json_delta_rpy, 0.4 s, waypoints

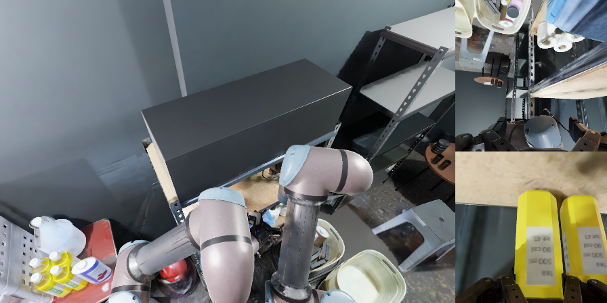R 699 -115 131, 77 54 -34, -58 82 1, 55. L 349 -191 82, 69 -65 -31, 69 73 0, 87. Camera -80 -4 989, 66 1 -75, -1 -100 -2

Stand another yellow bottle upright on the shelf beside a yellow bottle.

{"right": {"position": {"x": 2.9, "y": 2.0, "z": -4.6}, "rotation": {"roll": 0.0, "pitch": -0.2, "yaw": 0.1}, "grip": 0.18}, "left": {"position": {"x": 0.1, "y": 0.2, "z": 0.0}, "grip": 1.00}}
